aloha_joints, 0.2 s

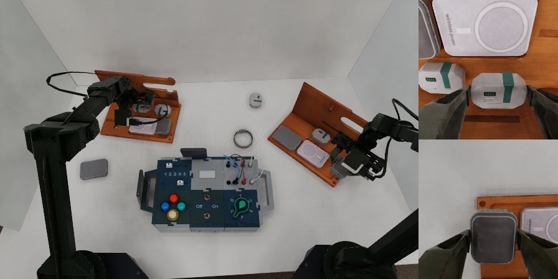R joints -21 15 31 6 50 -160, 292 -414 78, -12 11 -99, 72 70 -1, 51. L joints -1 45 -13 -6 41 -172, 567 251 61, 28 -5 -96, 16 99 0, 61. Camera -3 -1 871, 46 0 -89, -3 -100 -2
[-0.023, 0.788, -0.228, -0.105, 0.711, -3.003, 0.89, -0.362, 0.268, 0.547, 0.098, 0.874, -2.795, 0.74]

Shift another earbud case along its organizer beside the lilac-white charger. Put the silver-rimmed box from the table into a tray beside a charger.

[-0.031, 0.814, -0.259, -0.101, 0.704, -3.002, 0.70, -0.337, 0.315, 0.501, 0.100, 0.865, -2.794, 0.57]
